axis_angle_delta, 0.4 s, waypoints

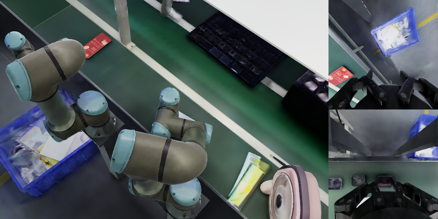R 197 1 21, 0 0 -100, 0 100 0, 48. L -7 680 101, 18 27 -95, -84 55 0, 87. Camera -274 -411 1418, 34 32 -89, 69 -73 0

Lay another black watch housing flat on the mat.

right position: 0.0 0.0 0.0; rotation: 0.48 -0.87 0.01 0.1; gripper: 6.1
left position: 14.2 -0.9 -0.6; rotation: 0.12 -0.12 -0.99 28.7
